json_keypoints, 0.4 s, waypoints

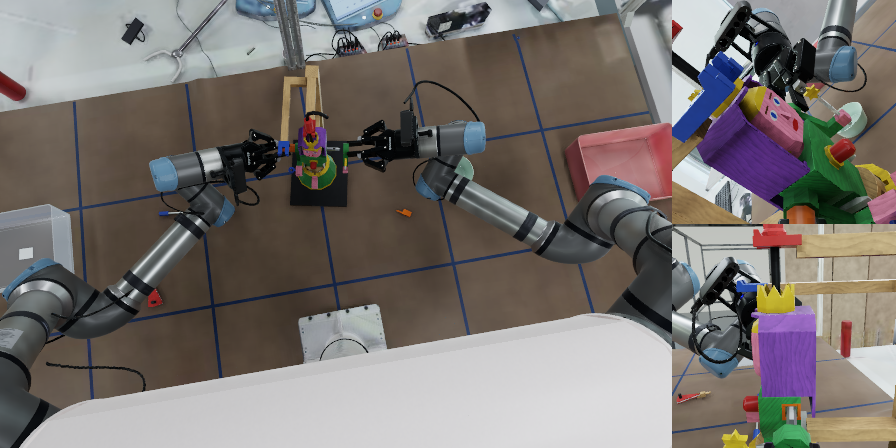R 525 -111 337, 19 95 -26, 98 -21 -6, 25. L 555 61 336, 17 -92 -35, -68 15 -72, 20. Camera 155 -8 1347, 18 -3 -98, -18 -98 -1
{"right": {"points": [503.1, -224.9, 368.0, 503.4, -106.5, 338.0, 547.6, -115.9, 335.3]}, "left": {"points": [535.5, 171.3, 377.9, 541.9, 63.5, 321.9, 569.1, 57.7, 350.5]}}

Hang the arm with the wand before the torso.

{"right": {"points": [503.0, -224.2, 363.2, 515.6, -108.3, 333.2, 535.1, -112.5, 331.9]}, "left": {"points": [535.5, 171.3, 377.9, 548.7, 62.0, 329.0, 562.3, 59.1, 343.3]}}
